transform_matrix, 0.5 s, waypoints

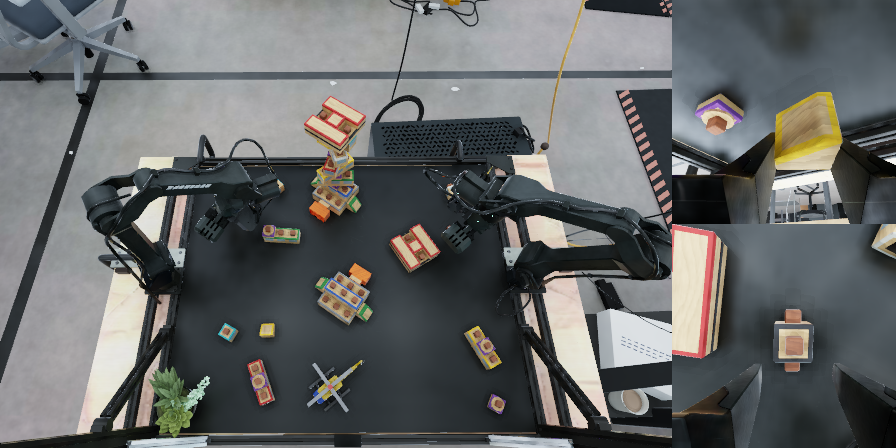R 113 -314 71, 13 11 -99, 64 -77 0, 46. L 175 326 63, 25 44 -86, -87 50 0, 31. Camera -295 17 1010, 41 0 -91, 0 -100 0
right matrix: 0.757 0.640 0.129 0.113 0.631 -0.768 0.109 -0.314 0.169 -0.001 -0.986 0.071; gripper: 0.046
left matrix: -0.428 -0.869 0.248 0.175 -0.750 0.495 0.439 0.326 -0.505 0.002 -0.863 0.063; gripper: 0.031

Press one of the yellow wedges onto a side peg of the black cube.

right matrix: 0.752 0.647 0.125 0.116 0.637 -0.762 0.113 -0.311 0.168 -0.006 -0.986 0.021
left matrix: -0.429 -0.869 0.248 0.175 -0.750 0.495 0.439 0.326 -0.504 0.002 -0.863 0.063; gripper: 0.000
